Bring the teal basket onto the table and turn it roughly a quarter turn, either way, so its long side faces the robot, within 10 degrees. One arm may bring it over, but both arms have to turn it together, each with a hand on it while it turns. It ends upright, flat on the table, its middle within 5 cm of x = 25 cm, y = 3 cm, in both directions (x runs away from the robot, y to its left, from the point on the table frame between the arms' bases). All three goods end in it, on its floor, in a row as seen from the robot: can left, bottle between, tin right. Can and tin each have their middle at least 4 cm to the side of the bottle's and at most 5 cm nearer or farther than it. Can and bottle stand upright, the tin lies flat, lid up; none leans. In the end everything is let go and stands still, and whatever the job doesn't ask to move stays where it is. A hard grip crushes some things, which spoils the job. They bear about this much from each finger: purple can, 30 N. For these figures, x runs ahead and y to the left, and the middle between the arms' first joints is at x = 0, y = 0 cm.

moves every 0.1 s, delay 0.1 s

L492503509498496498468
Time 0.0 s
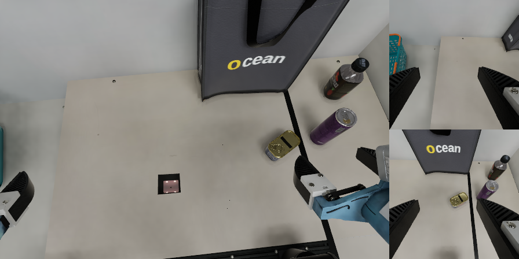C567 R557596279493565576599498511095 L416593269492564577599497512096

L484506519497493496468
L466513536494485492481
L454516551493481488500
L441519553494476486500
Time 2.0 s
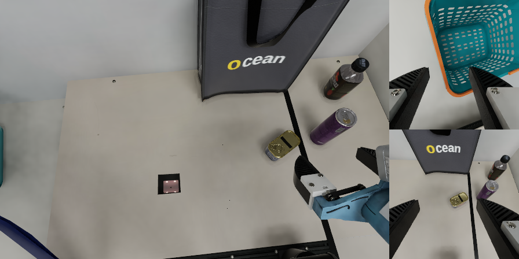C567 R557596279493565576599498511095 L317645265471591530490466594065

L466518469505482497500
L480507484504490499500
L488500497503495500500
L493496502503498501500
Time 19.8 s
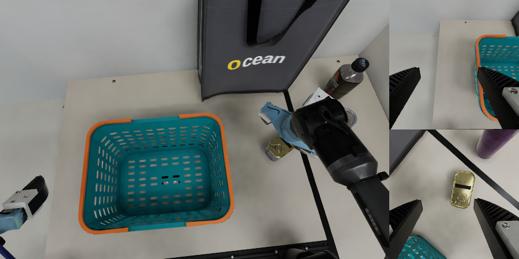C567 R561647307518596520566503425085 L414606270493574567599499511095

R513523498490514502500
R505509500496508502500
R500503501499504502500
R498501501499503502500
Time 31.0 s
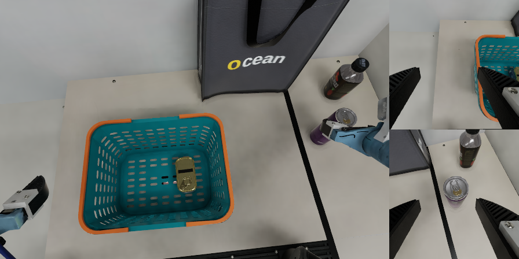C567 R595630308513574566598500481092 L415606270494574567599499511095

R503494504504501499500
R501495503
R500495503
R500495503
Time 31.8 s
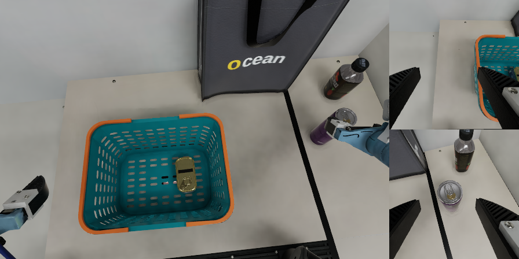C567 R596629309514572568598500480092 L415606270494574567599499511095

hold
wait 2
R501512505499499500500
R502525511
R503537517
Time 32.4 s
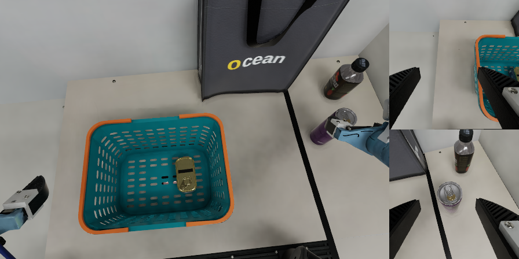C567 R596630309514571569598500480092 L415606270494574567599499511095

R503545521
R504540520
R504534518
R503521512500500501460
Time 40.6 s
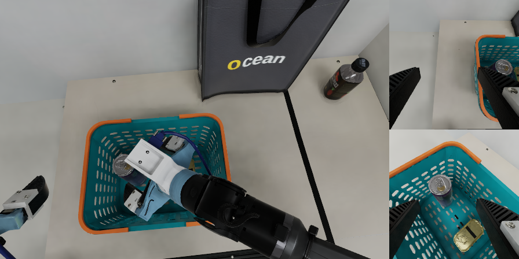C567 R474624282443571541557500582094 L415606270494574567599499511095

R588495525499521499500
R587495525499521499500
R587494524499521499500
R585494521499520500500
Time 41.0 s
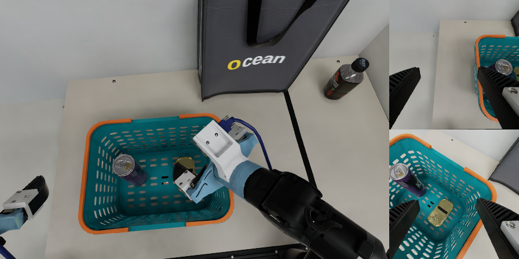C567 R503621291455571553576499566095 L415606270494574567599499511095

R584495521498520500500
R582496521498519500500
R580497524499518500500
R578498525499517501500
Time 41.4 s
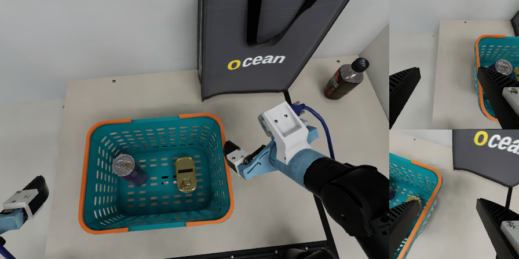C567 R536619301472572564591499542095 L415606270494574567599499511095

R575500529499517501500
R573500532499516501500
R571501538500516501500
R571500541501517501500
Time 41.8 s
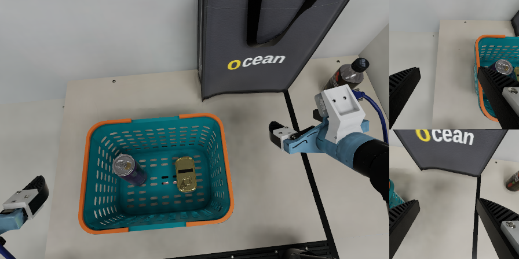C567 R559621309484573567597499524095 L415606270494574567599499511095

R570501545501517501500
R570501549502517501500
R570501552502517501500
R570502554503518501500
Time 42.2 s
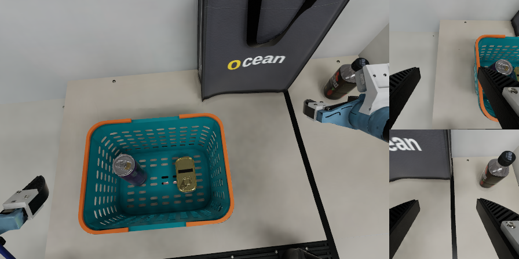C567 R583624323497574568600499505095 L415606270494574567599499511095

R569503553503518501500
R569504551502518501500
R557502540501515500500
R544500530501512500500
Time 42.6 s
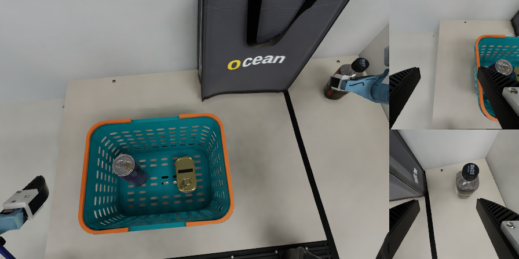C567 R606627340509573567599500486095 L415606270494574567599499511095

R525497515501507500500
R513494507502503500500
R506494502
R504493501
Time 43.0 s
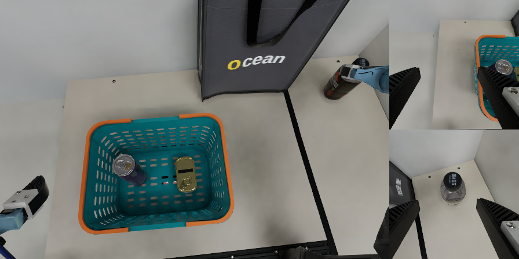C567 R614629345514574566598501478095 L415606270494574567599499511095

R503493502
R503493502
R502495501
R501497501
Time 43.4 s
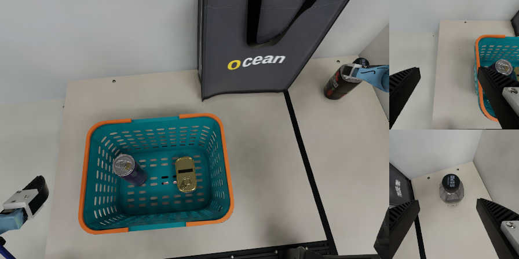C567 R614628345515573567598500478095 L415606270494574567599499511095

hold
hold
hold
hold
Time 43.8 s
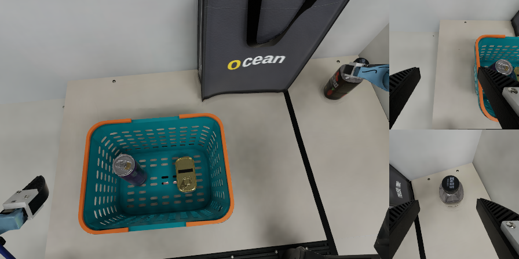C567 R615627345515572567598500478095 L415606270494574567599499511095

hold
R501513507
R503524514
R505538522
R504547527
R502548526
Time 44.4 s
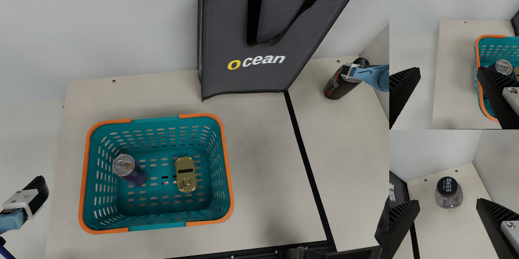C567 R617634350515572567597500477095 L415606270494574567599499511095

R501545524
R499537520
R499531518
R499518512501500500460
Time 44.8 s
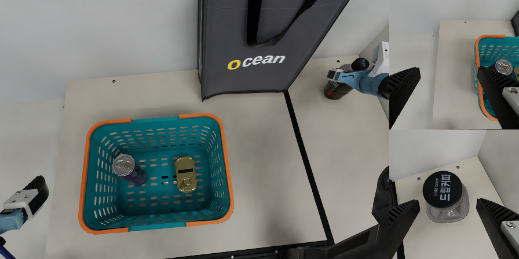C567 R618650357515573566597501478095 L415606270494574567599499511095

R499506508501500499460
R498498505501500499460
R498496503501500499460
R498497502501500499460
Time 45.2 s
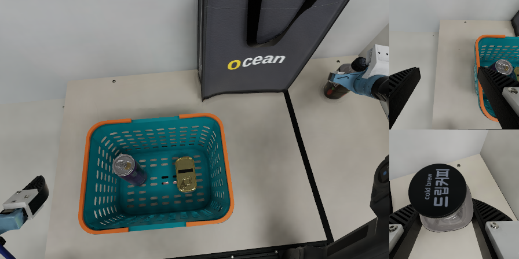C567 R618653359514573567597501477066 L415606270494574567599499511095

R499498502501500499460
R499488501
R499479500
R499464500
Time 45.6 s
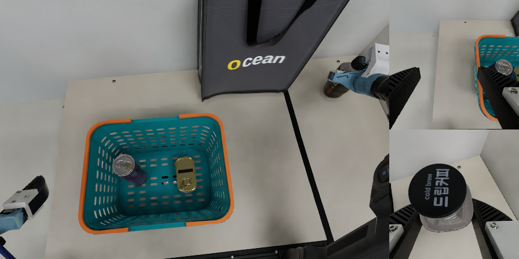C567 R618652360515573567597501477066 L415606270494574567599499511095

R498452499
R498454498
R498462497
R498479496
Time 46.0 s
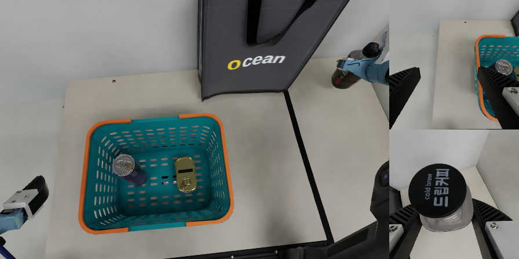C567 R619639361516572568597501477066 L415606270494574567599499511095

R497491495
R498497496
R498497497
R499497497
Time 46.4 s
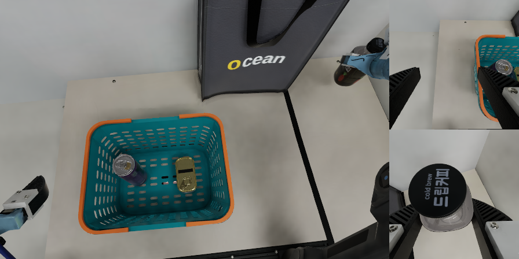C567 R618636360515572567597501477066 L415606270494574567599499511095

R499497497
R499496498
R499497499
R500498499
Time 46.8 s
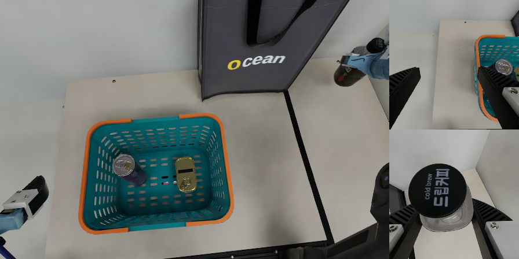C567 R618636360515573567597501477066 L415606270494574567599499511095

hold
hold
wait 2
R488495493500496500490
R476490486500493500490
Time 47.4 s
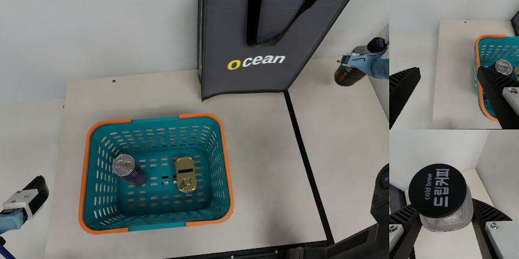C567 R618635360515572567597501477066 L415606270494574567599499511095

R456481475499487500490
R440476468499483501490
R429473463499479501490
R425473461500478502490
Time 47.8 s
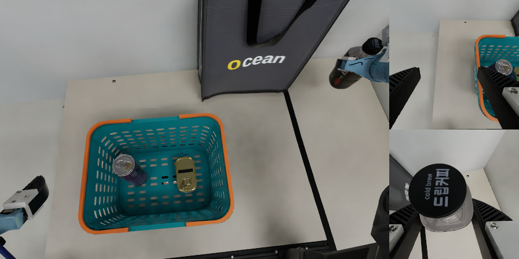C567 R605627352507572569600499490066 L415606270494574567599499511095

R425473461500478502490
R426474460499479502490
R427474460499479501490
R427475459498479501490
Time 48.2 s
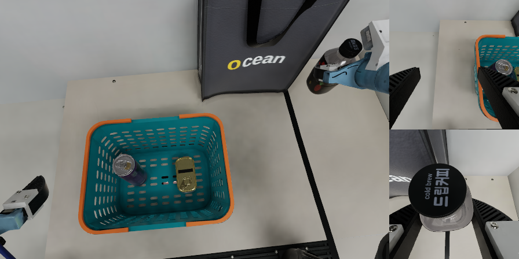C567 R581615340491571569599499514066 L415606270494574567599499511095

R426478458498478502490
R425479457498478502490
R425483457498478502490
R424485457498478502490
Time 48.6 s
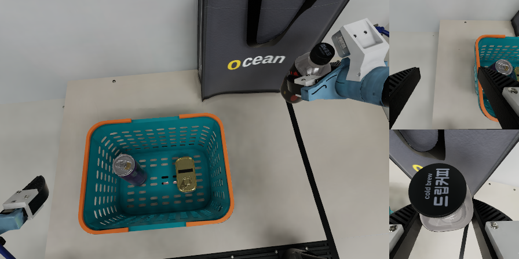C567 R557605327475571565593498538066 L415606270494574567599499511095

R425488456497478502490
R426491456497478501490
R427493456498479500490
R427494457499479500490
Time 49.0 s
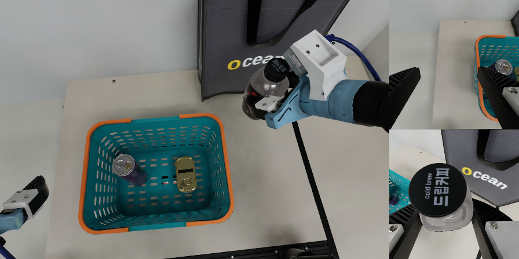C567 R528599311456572554578500563066 L415606270494574567599499511095

R427497457499479500490
R427500458499479500490
R427502458500479500490
R426503461500480501490
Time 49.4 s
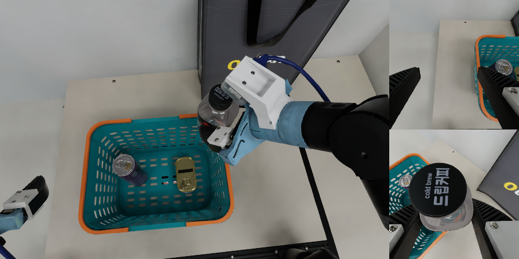C567 R506598298445572542561500579066 L415606270494574567599499511095

R427514464500477501490
R428524466499474500490
R445544476500472500490
R460559483499471501490
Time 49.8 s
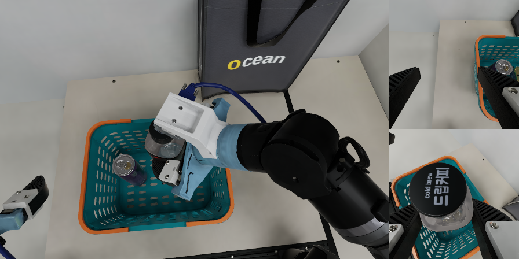C567 R481604284435573523534500594066 L415606270494574567599499511095

R476570491499473501490
R485575497499475501490
R488574500499482501490
R487572501500488502490
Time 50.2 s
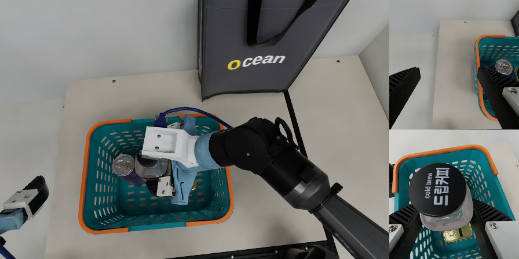C567 R475627281431573502504501600066 L415606270494574567599499511095

R489563501500495502490
R491556502
R494546501
R496540500
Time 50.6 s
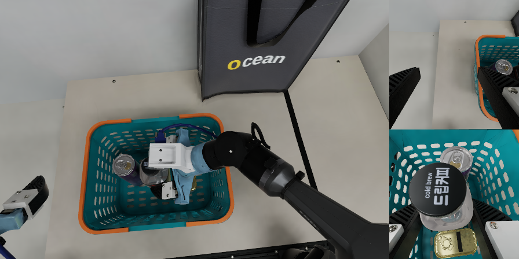C567 R473643281430572500500500600066 L415606270494574567599499511095

R498527499
R498516499
R499509498497501500530
R499507498497501499530
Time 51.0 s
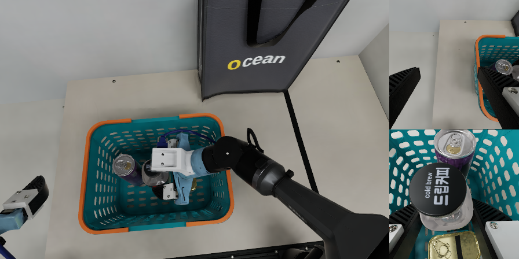C567 R473649282430571501500499600070 L415606270494574567599499511095

R499508497497500499525
R499508497497500499507
R500506498
R500504498
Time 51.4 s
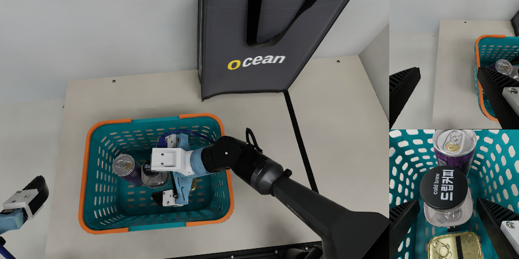C567 R473650281430571500500500600095 L415606270494574567599499511095

R500502499
hold
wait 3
R507486500
R513472500
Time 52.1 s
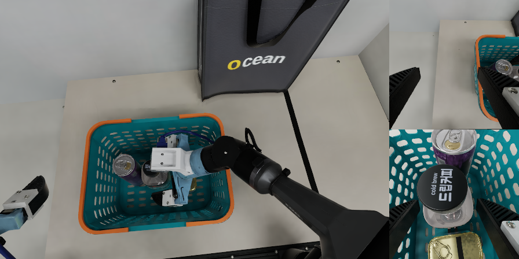C567 R473651281430572500501501600095 L415606270494574567599499511095

R523447500500501500500
R532428502
R546424503502509500500
R558429503501518498500
